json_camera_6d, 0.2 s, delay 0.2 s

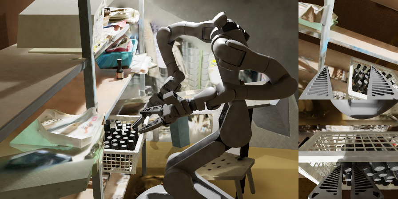R -84 153 2055, -64 69 33, -12 34 -93, 26. L -35 102 1614, -91 32 27, 2 -62 79, 119. Camera 652, 0 -94 -34
{"right": {"position": [-0.084, 0.153, 2.055], "rotation": [0.756, 0.640, 0.136, -0.118, 0.338, -0.934], "gripper": 0.026}, "left": {"position": [-0.035, 0.102, 1.614], "rotation": [-0.420, -0.719, -0.554, 0.017, -0.617, 0.787], "gripper": 0.119}}

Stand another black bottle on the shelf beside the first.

{"right": {"position": [-0.082, 0.148, 2.054], "rotation": [0.762, 0.634, 0.133, -0.118, 0.338, -0.934], "gripper": 0.015}, "left": {"position": [-0.035, 0.102, 1.614], "rotation": [-0.420, -0.719, -0.554, 0.017, -0.617, 0.787], "gripper": 0.119}}
